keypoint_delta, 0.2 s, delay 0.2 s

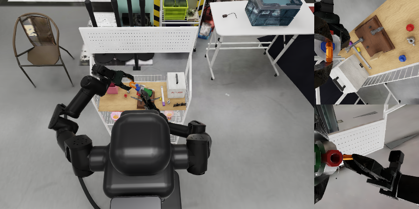R -92 1017 696, -46 -68 58, 37 -73 -57, 60. L -143 979 710, 58 79 20, 33 -46 82, 35. Camera 1268, 2 87 50, 100 -2 0

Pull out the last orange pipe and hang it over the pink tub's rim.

R500500500514469476484529523 L490495501489515471512483529
